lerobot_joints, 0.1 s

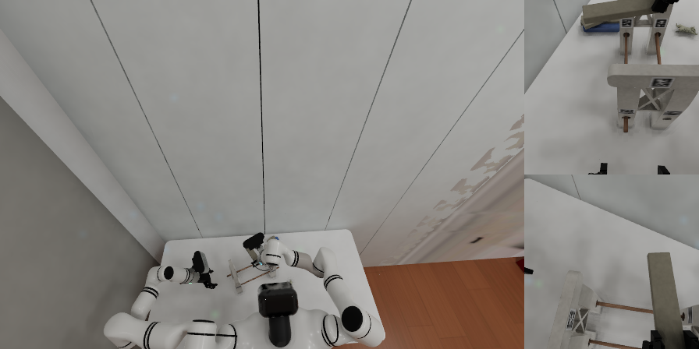R joints 75 115 -113 -89 41 101 50, 340 56 204, 29 19 -94, 47 -88 -3, 29. L joints -11 -59 113 93 -102 -59 65, 297 288 146, 20 -36 -91, -94 -33 -8, 61. Camera -101 45 1355, 66 -3 -75, -8 -100 -2
{"right_j1.pos": 75.2, "right_j2.pos": 115.4, "right_j3.pos": -112.9, "right_j4.pos": -88.7, "right_j5.pos": 41.2, "right_j6.pos": 100.6, "right_j7.pos": 50.1, "right_grip.pos": 47, "left_j1.pos": -11.0, "left_j2.pos": -58.7, "left_j3.pos": 113.3, "left_j4.pos": 92.7, "left_j5.pos": -102.1, "left_j6.pos": -58.6, "left_j7.pos": 64.8, "left_grip.pos": 99}

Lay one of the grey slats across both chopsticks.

{"right_j1.pos": 75.0, "right_j2.pos": 119.5, "right_j3.pos": -119.3, "right_j4.pos": -87.5, "right_j5.pos": 37.8, "right_j6.pos": 97.6, "right_j7.pos": 58.3, "right_grip.pos": 0, "left_j1.pos": -11.0, "left_j2.pos": -58.7, "left_j3.pos": 113.3, "left_j4.pos": 92.7, "left_j5.pos": -102.1, "left_j6.pos": -58.6, "left_j7.pos": 64.8, "left_grip.pos": 99}
